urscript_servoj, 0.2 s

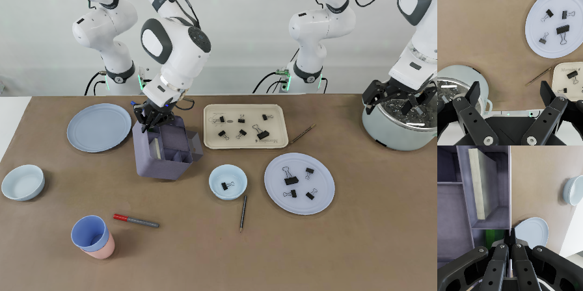R joints 45 -1 -10 -122 -30 105 35, 454 -226 159, 11 -51 -85, 18 -83 53, 3. L joints 5 -3 -8 -99 1 93 5, 529 424 307, -6 3 -100, -7 -100 -3, 88. Camera 1041 -33 886, -58 3 -81, 3 100 2
servoj([0.7882, -0.0191, -0.1811, -2.1282, -0.5243, 1.8286, 0.6176]) # right
rq_move(246) # right
servoj([0.0847, -0.0500, -0.1361, -1.7238, 0.0221, 1.6163, 0.0799]) # left
rq_move(0) # left

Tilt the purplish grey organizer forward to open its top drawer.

servoj([0.7893, 0.0117, -0.1795, -2.1162, -0.5608, 1.8321, 0.6346]) # right
rq_move(255) # right
